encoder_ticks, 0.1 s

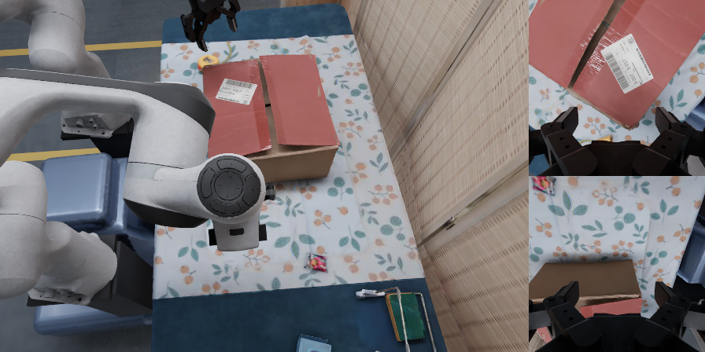R joints 8 -23 -12 -142 19 116 32, 410 -209 303, -2 37 -93, -100 -2 1, 85. L joints 4 -37 -7 -151 -9 123 11, 386 213 326, 16 -7 -99, -80 -60 -9, 85. Camera 440 -503 971, 4 45 -89, 100 -8 0
2133,1787,1913,430,2262,3370,2413,85,2088,1627,1971,330,1943,3448,2172,85

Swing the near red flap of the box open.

2167,1895,1873,499,2376,3361,2327,85,2118,1660,1921,348,1914,3495,2013,85
